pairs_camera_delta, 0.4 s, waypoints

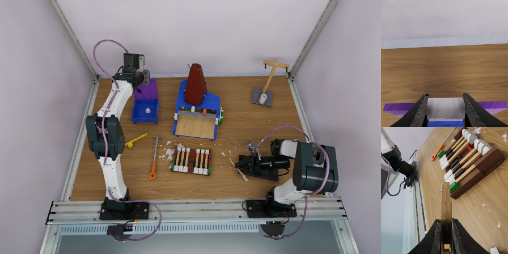R 203 163 916, -95 14 28, 25 -23 94, 9. L -232 -243 1033, 2 -30 95, 100 1 -1, 30. Camera 968, -1 -50 -87

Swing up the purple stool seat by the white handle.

R: position x=+0 y=+0 z=+0 rotation rx=-0.1 ry=+0.0 rz=-0.1 grip=-9 | L: position x=+0 y=-1 z=-1 rotation rx=+0.1 ry=-0.2 rz=+0.2 grip=+24
